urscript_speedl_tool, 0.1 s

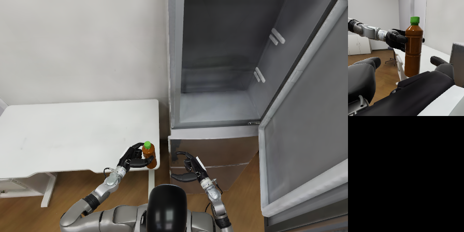R 23 836 367, -98 -9 18, 18 2 98, 101, tips -2 50 197, 2 171 199, -6 101 122, -28 105 122, -47 110 119. L -116 813 422, 94 -3 33, -33 7 94, 58, tips 19 69 195, 22 147 200, 23 99 124, 44 101 121, 65 103 122. Camera 1087, 1 78 62, 100 -1 0

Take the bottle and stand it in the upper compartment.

speedl(in_tool([-0.004, 0.001, -0.003, 0.00, 0.00, 0.00]), a=5) # right
rq_move(0) # right
set_thumb([0.000, 0.000, 0.000]) # right
set_index([0.000, 0.000, 0.000]) # right
set_middle([0.000, 0.000, 0.000]) # right
set_ring([0.000, 0.000, 0.000]) # right
set_little([0.000, 0.000, 0.000]) # right
speedl(in_tool([-0.015, -0.064, 0.053, 0.20, 0.02, -0.04]), a=5) # left
rq_move(204) # left
set_thumb([0.000, 0.000, 0.000]) # left
set_index([0.000, 0.000, 0.000]) # left
set_middle([0.000, 0.000, 0.000]) # left
set_ring([0.000, 0.000, 0.000]) # left
set_little([0.000, 0.000, 0.000]) # left
